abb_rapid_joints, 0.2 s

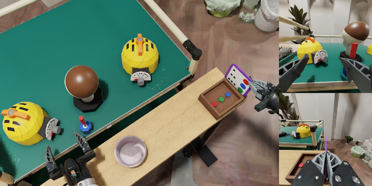R joints -141 -61 128 -103 40 -2 27, 325 -475 92, 96 5 -29, 6 -100 -1, 4. L joints 107 -91 -87 -100 0 -1 0, 488 174 68, 99 -5 -12, -5 -100 2, 85. Camera 141 101 964, 36 -23 -90, -54 -84 0
T_ROB_R: MoveAbsJ [-140.5,-61.0,128.2,-102.8,40.4,-2.2,27.4], vmax, fine, tool0;
T_ROB_R: g_MoveTo 4.0;
T_ROB_L: MoveAbsJ [107.4,-91.1,-87.4,-100.1,0.4,-1.2,-0.2], vmax, fine, tool0;
T_ROB_L: g_MoveTo 85.3;

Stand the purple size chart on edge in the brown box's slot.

T_ROB_R: MoveAbsJ [-140.5,-61.0,128.2,-102.8,40.4,-2.1,27.4], vmax, fine, tool0;
T_ROB_R: g_MoveTo 0.0;
T_ROB_L: MoveAbsJ [107.1,-90.9,-87.9,-100.0,-0.3,-0.9,-0.7], vmax, fine, tool0;
T_ROB_L: g_MoveTo 85.2;
